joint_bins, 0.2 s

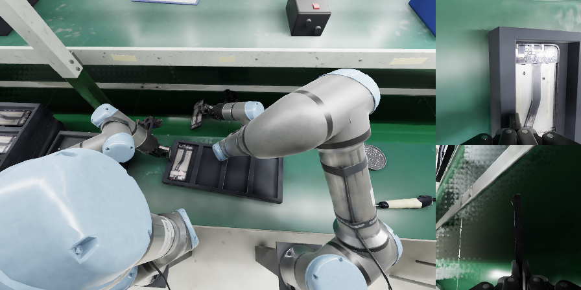R joints -56 -138 -106 28 114 58, 628 129 39, 38 75 -55, -1 -59 -81, 7. L joints -57 -90 -135 -62 71 42, 371 246 50, -5 -42 -91, -11 -90 42, 0. Camera 80 -2 762, 45 6 -89, 6 -100 -3

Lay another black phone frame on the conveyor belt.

128 128 128 128 128 128 0 128 128 128 128 128 128 1
